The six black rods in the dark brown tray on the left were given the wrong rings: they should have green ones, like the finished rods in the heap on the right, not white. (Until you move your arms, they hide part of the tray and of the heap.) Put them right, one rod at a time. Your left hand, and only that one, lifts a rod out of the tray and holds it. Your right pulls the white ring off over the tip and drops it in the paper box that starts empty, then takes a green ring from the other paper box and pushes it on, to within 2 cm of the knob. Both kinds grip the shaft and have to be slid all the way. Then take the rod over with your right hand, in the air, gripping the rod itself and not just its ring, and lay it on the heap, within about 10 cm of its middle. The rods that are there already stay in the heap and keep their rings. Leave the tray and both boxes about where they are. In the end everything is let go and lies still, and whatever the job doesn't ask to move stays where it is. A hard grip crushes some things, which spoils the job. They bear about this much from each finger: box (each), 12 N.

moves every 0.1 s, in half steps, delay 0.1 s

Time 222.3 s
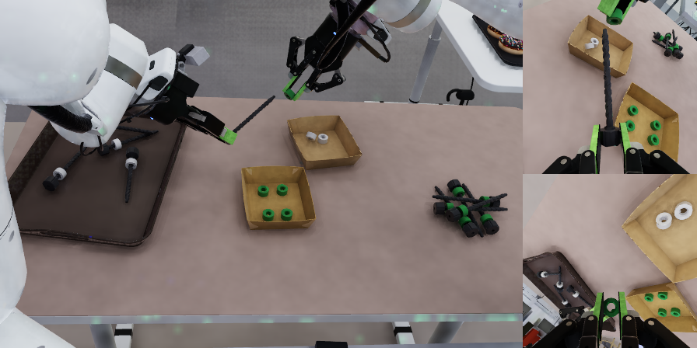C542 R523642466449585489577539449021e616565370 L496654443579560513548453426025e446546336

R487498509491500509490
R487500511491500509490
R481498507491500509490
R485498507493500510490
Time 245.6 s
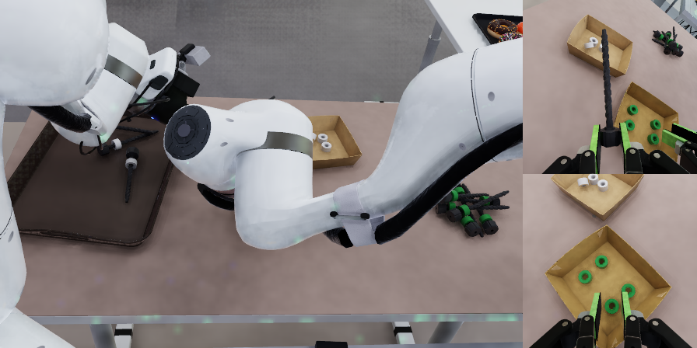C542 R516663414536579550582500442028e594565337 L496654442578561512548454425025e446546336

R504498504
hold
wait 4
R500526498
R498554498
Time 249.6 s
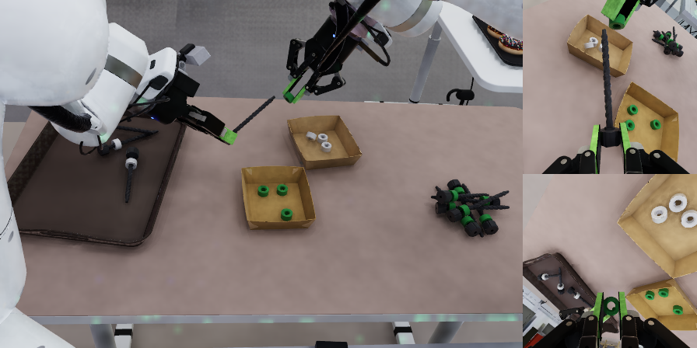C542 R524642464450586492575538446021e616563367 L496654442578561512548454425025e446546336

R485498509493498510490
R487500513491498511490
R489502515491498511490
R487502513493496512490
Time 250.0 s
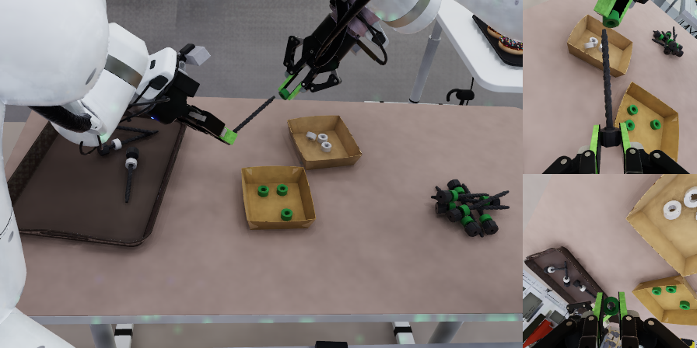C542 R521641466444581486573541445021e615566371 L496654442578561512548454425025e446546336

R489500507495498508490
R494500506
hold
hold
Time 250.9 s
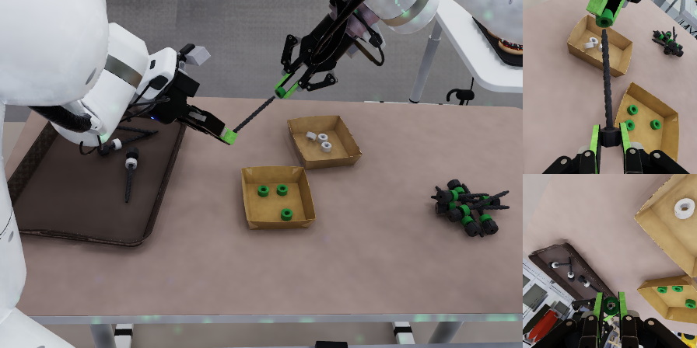C542 R519642466440578483572542444021e615569374 L496654442578561512548454425025e446546336

R477510482
R472516478
R468518471
R459522463
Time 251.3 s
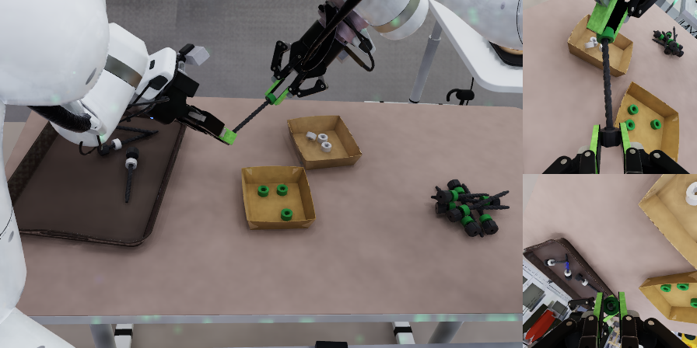C542 R514644462441579482573541445021e613569373 L495654442578561512548454425025e446546336

R457522461
R457522461
R457522461
R474512476
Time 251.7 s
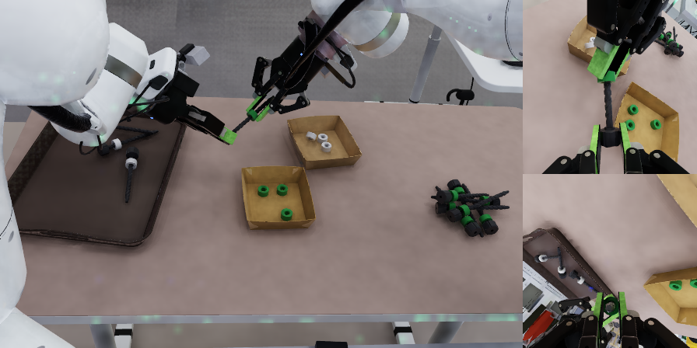C542 R506648455442579482573541445021e610569371 L495654442578561512548454425025e446546336

R477510480
R479510480
R474512476
R481508485
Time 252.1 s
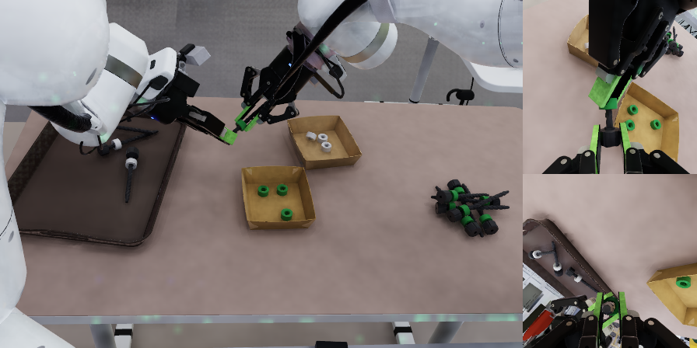C542 R500651449442579482573541445021e608569369 L496654442578561512548454425025e446546336

R488504493
R494502498502502502514
R494502498502502502509
R500500500506504496509
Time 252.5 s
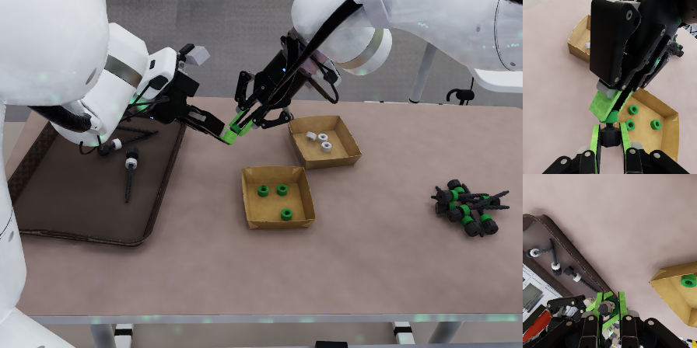C542 R498652448441579482573541445021e608569368 L495654442578561512548454425025e446546336

R504498502509506493500
R510494505517510485500 L496502502
R514494507523512484500 L496502502
R512494505519512485500
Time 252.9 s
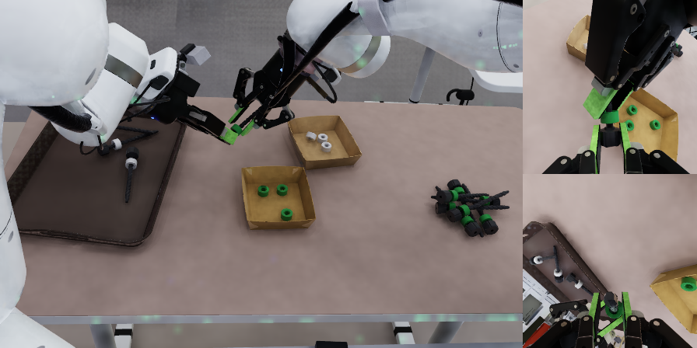C542 R499651449446584492572542445030e607567365 L496654442578561512548454425025e446546336

R512496505517510487500
R517498513519512485500
R514496507519512485500
R508496499513508489470
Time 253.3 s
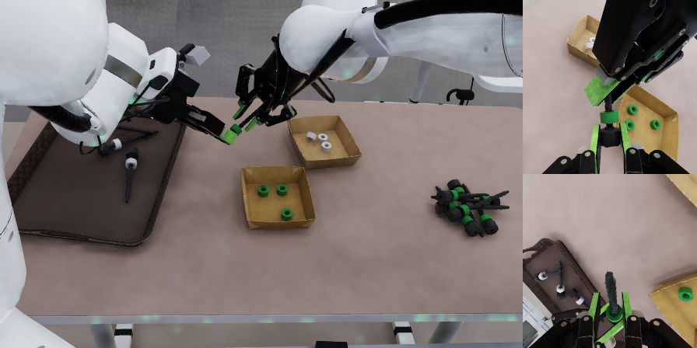C542 R501650451454589508572542445030e606564360 L496654442578561512548454425025e446546336

R510496505509506493470
R510498507506504496473
R502498498502500498482
R500498498500500500491
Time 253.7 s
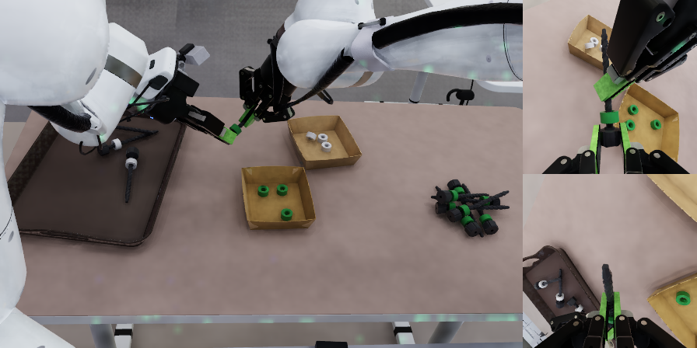C542 R502650451459590514572542445009e606563357 L495654442578561512548454425025e446546336

R500498498500500500492
R498498498500500500492
R498498498500500500492
L498500500500500500514
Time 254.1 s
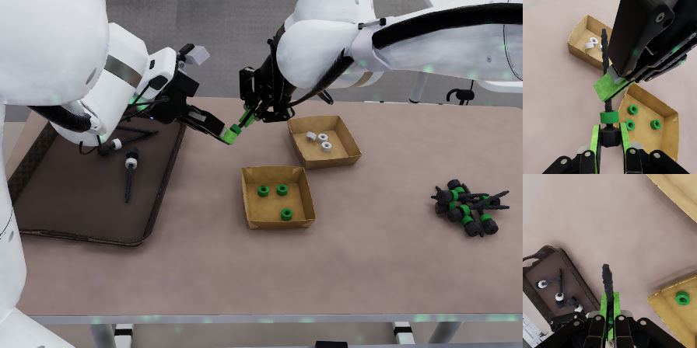C542 R502650451459590514572542445008e606563357 L495654442578561512548454425025e446546336

L494498498500500500510
R510494507 L472490494502500500510
R523492518496502500492 L453482490504502502500
R544490527492502499492 L436484499509508509500
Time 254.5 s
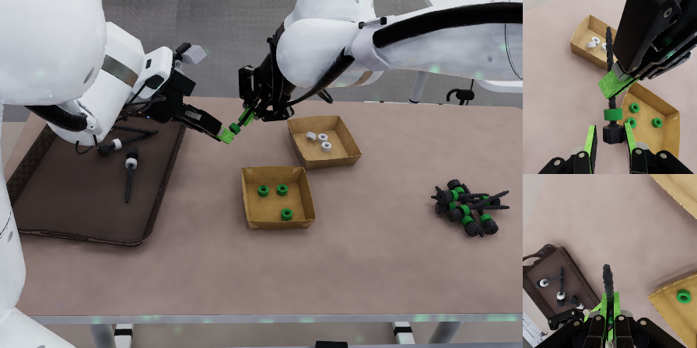C542 R502649451459590515572542445008e606563357 L494654443578561513548454425035e446546336

R552486526492502499492 L437492513513512515500
R558492508492502499492 L440500527515514517500
R561502491490502499492 L438500529517514517500
R566508479490502499492 L434502527517516517500
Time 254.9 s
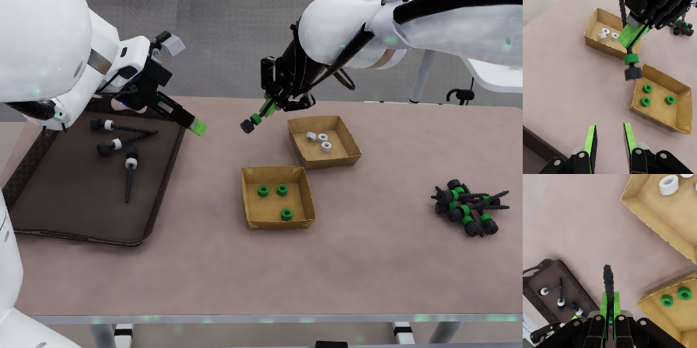C542 R513647455460591510571538440008e611560358 L479652446572568514546468417035e443545335

R570508479492502499492 L436500525515516517500
R568510475492502501492 L438500527513518517500
R566510473492502501492 L438500529513518517500
R568510475492504499492 L436502529511520517500
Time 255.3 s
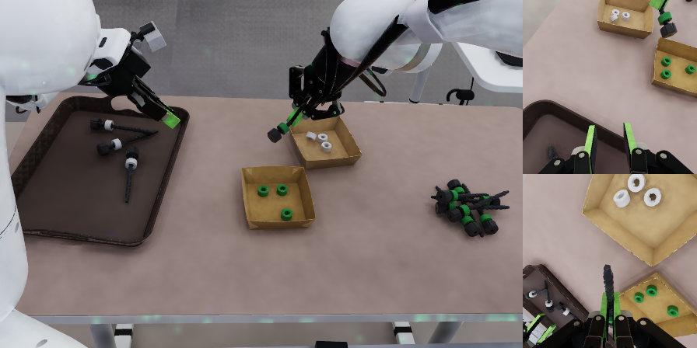C542 R527648450460591505569534436008e619555354 L465652452564575514538484409035e443547339

R568510475490504499492 L436502527511520517500
R566510475490502501492 L436502527509522515500
R566510477492502501492 L436500527509522515500
R568508475492502499492 L436502529505522516500
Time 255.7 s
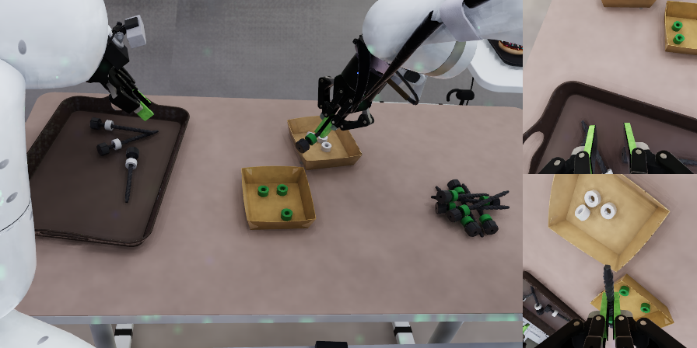C542 R539650446460592500568529432008e625551350 L454652458558581512527495404035e443549344

R566508471492502499492 L438502529505522516500
R568508475492502499492 L438504527503524516500
R568510477492504501492 L434504527503524516500
R566508475490504501492 L436504529501526514500
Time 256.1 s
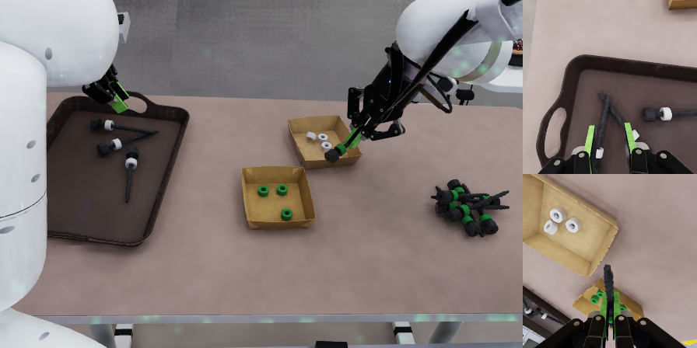C542 R554652440460592495566525429008e633548345 L439654465548588506509502400035e443554354

R566508475490502499492 L438506529499526514500
R566508475492502499492 L436510529497524514500
R566508475492502499492 L436508529497524514500
R568510473492502499492 L450504520497518510500
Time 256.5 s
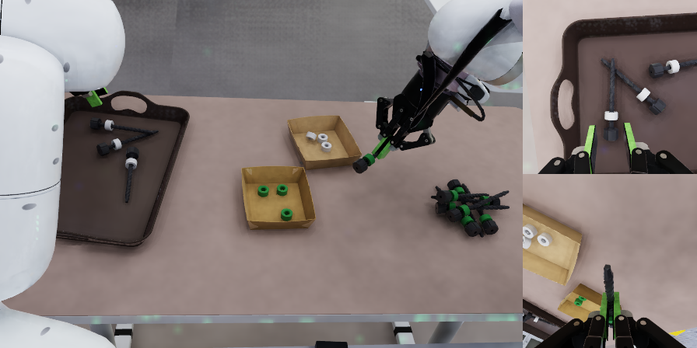C542 R568653435460591490564519425008e639546341 L425656471538592498490502400035e442562364

R568508475492502499492 L465502515497514508500
R568508475492502499492 L488500505500508504500
R568508475492502499492 L496498502
R568508477492502499492
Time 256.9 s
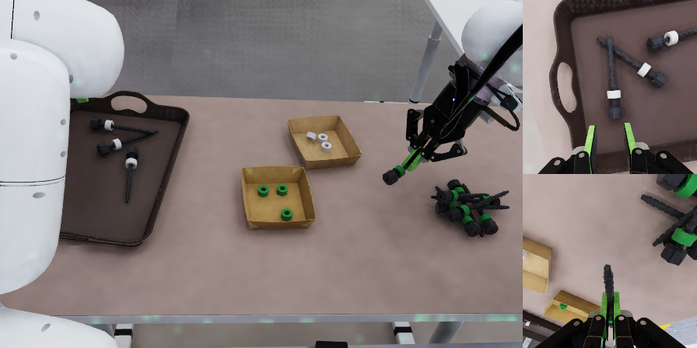C542 R582655429460590485562514423008e645545337 L419657474533594494482500402035e440567369

R566508475492502499492 L498496498
R568508475490504499492
R568506475492504499492
R568510475492502499492
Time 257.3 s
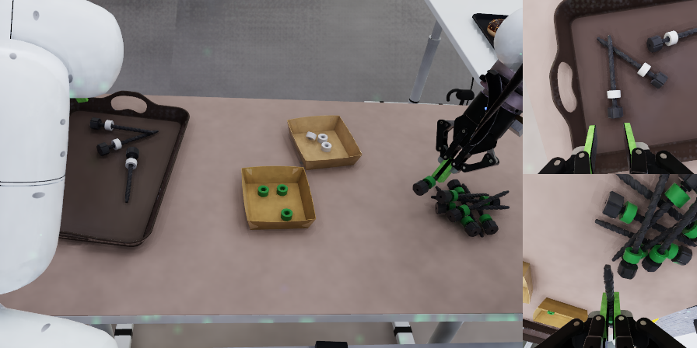C542 R595656424460589480560509420008e649544333 L419656474533594494482500402035e440567369

R564512473492502499492
R539508485
R533508488496500500492
R533512486494500500492
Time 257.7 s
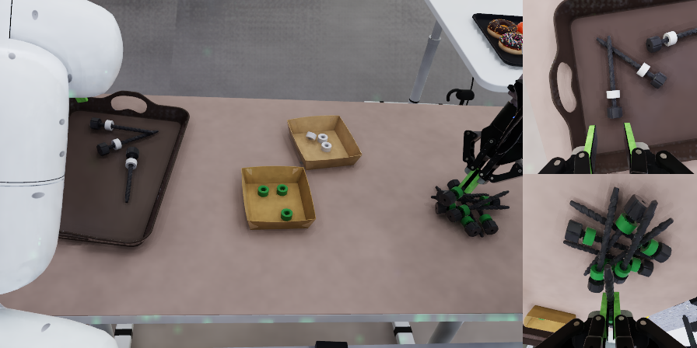C542 R606658420459588477558505419008e652544331 L419656473534594494482500402035e440567369

R543516485494502500492
R527508494
R516506495
R517508493498500500492
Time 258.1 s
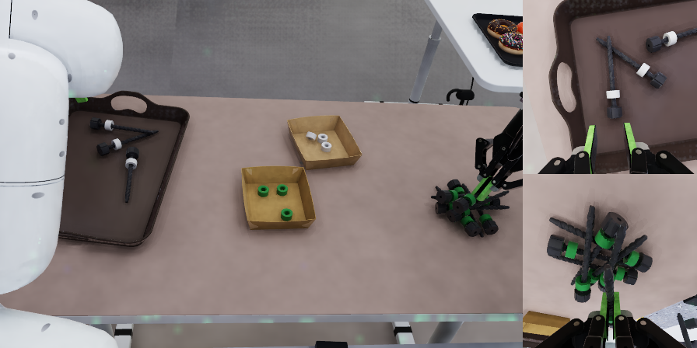C542 R612660418459587474558503418008e653544331 L419656473534594494482500402035e440567369

R523512492
R519510493498500500492
R514508497498500500492
R514506497
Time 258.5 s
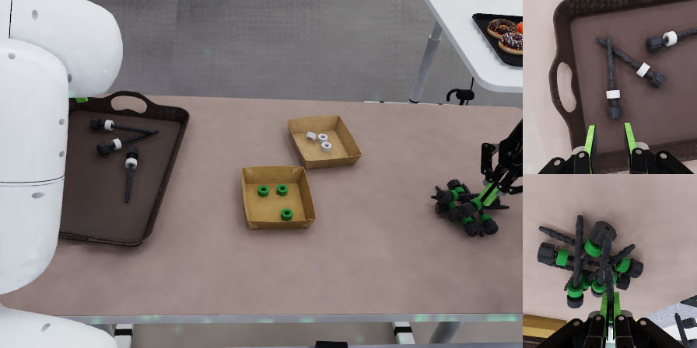C542 R615662417459587473557502418008e653544331 L419656473534594494482500402035e440567369

R518508497498500500492
R516508495
R510506497
R506504500
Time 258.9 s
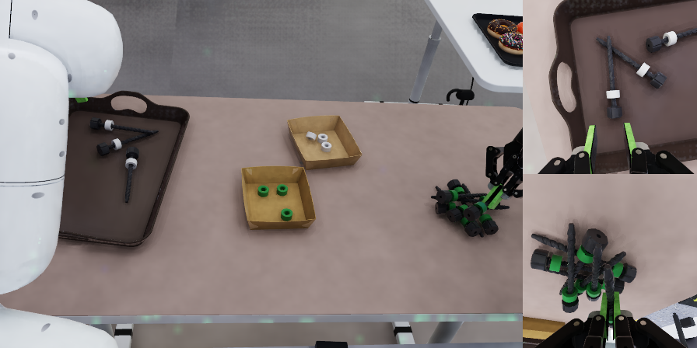C542 R617663416459587472557501418008e654544331 L419656473534594494482500402035e440567369

R504502502
R504502502
R504502502
R504502502
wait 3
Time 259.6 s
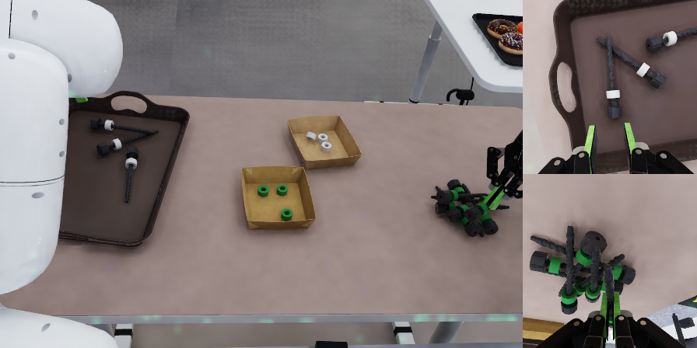C542 R618663416459587472557500418008e653544331 L419656473534594494482500402035e440567369

hold
R500506500
R500512500
R498512500
R498510500
R498510500
R498510500
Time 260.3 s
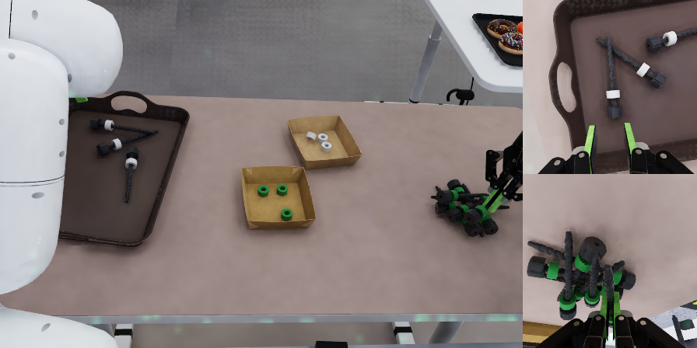C542 R618665416459587472557500418008e653544332 L419656473534594494482500402035e440567369

R498512500
R496512500
R496510500
R496510500
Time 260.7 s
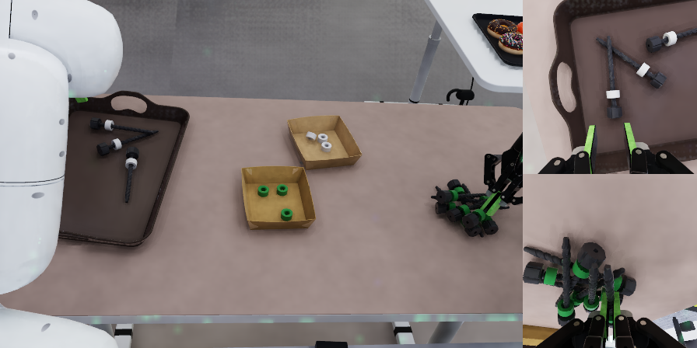C542 R618668416459587472557500418008e652544333 L419656473534594494482500402035e440567369

R498510500
R498510500
R498506500
R498506500
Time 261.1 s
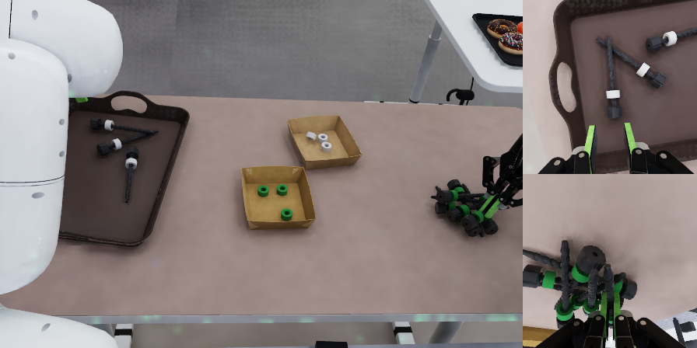C542 R618669416459587472557500418008e652545334 L419656473534594494482500402035e440567369

R498506500
R498506500
R500500500
hold
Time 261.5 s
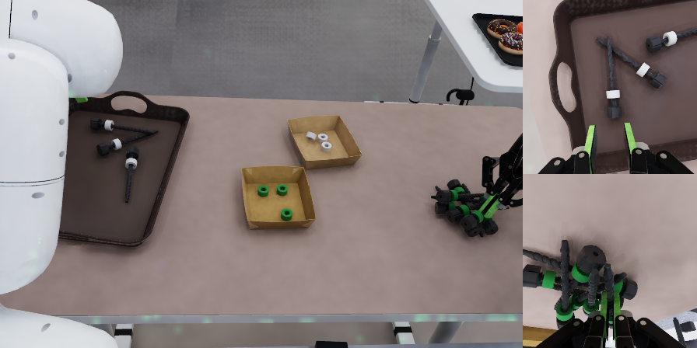C542 R618669416459587472557500418008e652545334 L419656473534594494482500402035e440567369

hold
hold
R500500500500500500514 L506528494
R500500500500500500511 L513556489
R500488500500500500511 L515572487500498500500
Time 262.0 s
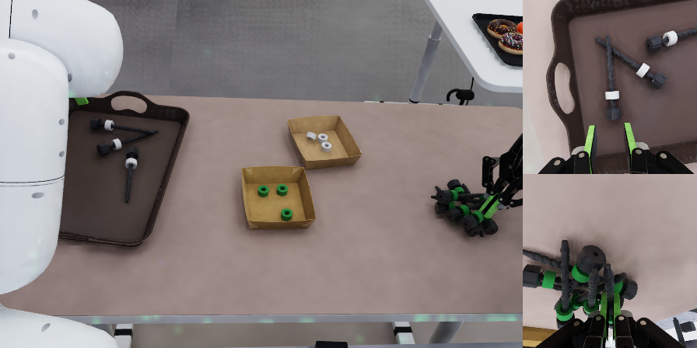C542 R618669416459587472557501418012e652545334 L420659472534594493482499402035e440567369

R498474498 L515562491
R492452499 L508542497
R488440499 L506532500
R468450504502496502515 L504520504
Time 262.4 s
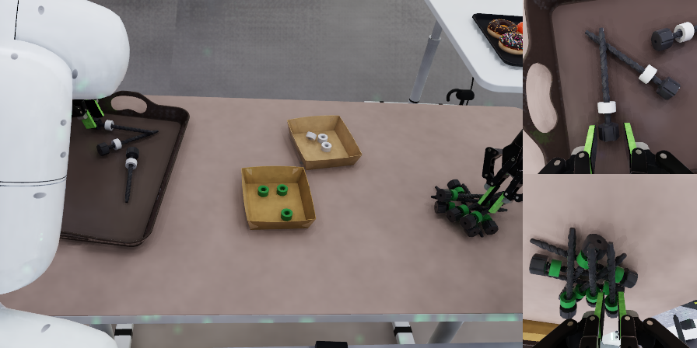C542 R617665416459587472557501418019e653544332 L422671470534594493482499402035e441567369

R453464506504494504515 L502514502
R437478511504496504513 L500506502502498500465
R435480515504496504500 L500502502502498500465
R435482515504496504500 L502498502500500498468
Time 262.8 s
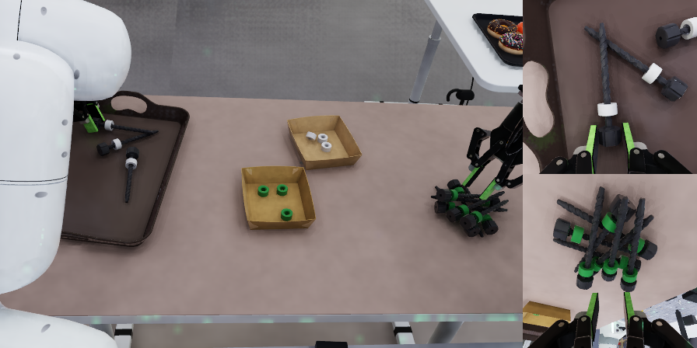C542 R607656418458587474560505420034e653544329 L422674470533594494483500401029e442568370

R435482515504496504500 L502498502500500498475
R435482515504494506500 L502474502500500498475
R433482515504494506500 L500450500500500500475
R433486517504494504500 L515436493500494498490
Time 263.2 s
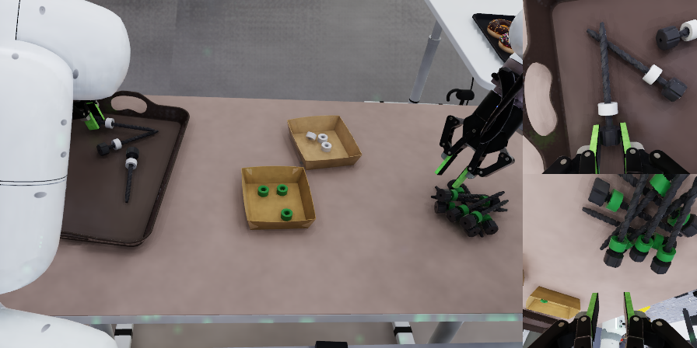C542 R594652421456586475563509423034e650544332 L423671471534594495483501401026e441567369

R433486515504496504500 L523442486498490496490
R433486515504496504500 L544468479499484492490
R433488515504494506500 L556480476499480490490
R431490515504494506500 L564488475501478488490
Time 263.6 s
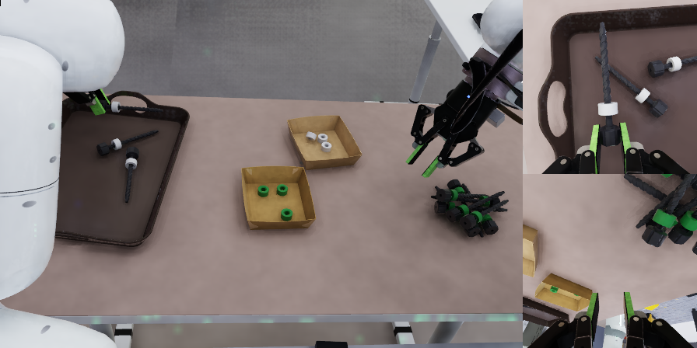C542 R580650424455586476565514426034e646545336 L429660468539592497492500400026e442561362

R431492517504496506500 L564490475501476488490
R433492517506496504500 L562492475499476488490
R433490515506494504500 L562492475497478488490
R431490515504494504500 L564492475495478488490
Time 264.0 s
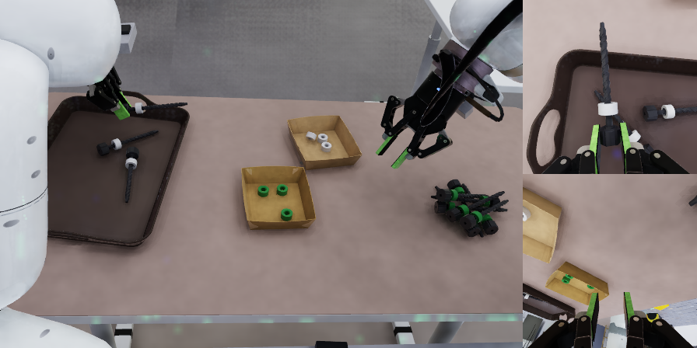C542 R566648427453585478568519429034e641546340 L443658463547588503509499400026e443554354

R431490515504494506500 L564492475493478487490
R431492517504494506500 L564494475493480487490
R433492515504494506500 L564494477493480485490
R433490515504494504500 L562496475491480485490
